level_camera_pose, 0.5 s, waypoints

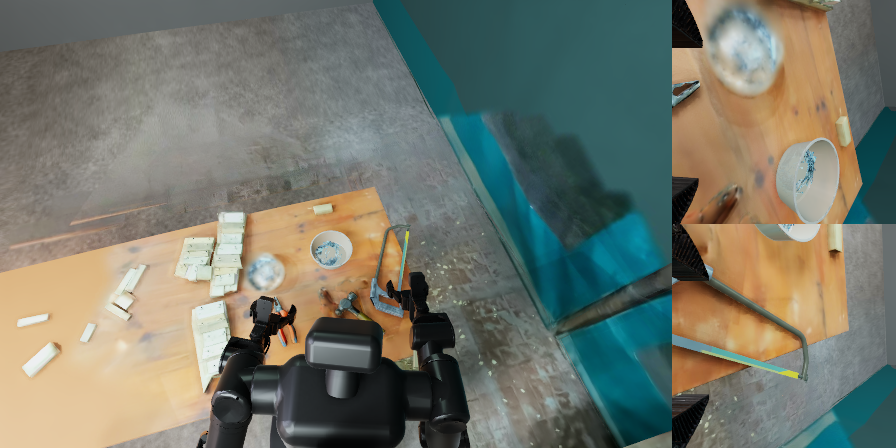R 289 1347 584, -6 61 79, 100 -3 9, 95. L -180 1357 500, 16 60 78, 98 0 -21, 105. Camera 1473, 2 85 53, 100 -2 0
R572837396494561579600497509095 L455839375516560578598500479105

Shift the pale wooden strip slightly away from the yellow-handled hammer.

R584847368504581558600499494068
